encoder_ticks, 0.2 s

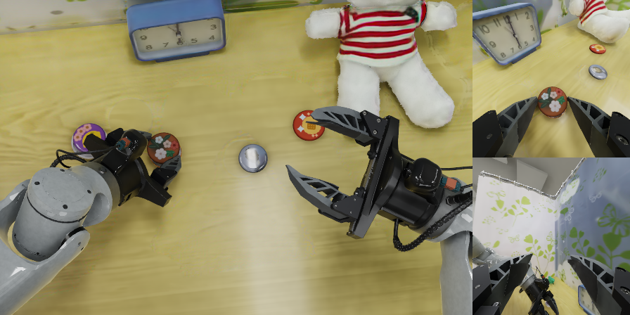R joints -114 -69 110 -119 47 4 66, 325 -137 300, 42 85 33, 90 -43 -5, 66. L joints 65 -41 -34 -110 -51 38 8, 425 48 32, 51 -50 -70, -71 -71 -1, 50. Camera 97 -34 1047, 29 -3 -96, -11 -99 0
754,1264,3302,693,2581,2093,2804,66,2788,1581,1660,796,1467,2481,2134,50

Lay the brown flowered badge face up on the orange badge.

754,1264,3302,693,2581,2093,2804,66,2792,1574,1671,814,1478,2467,2128,42
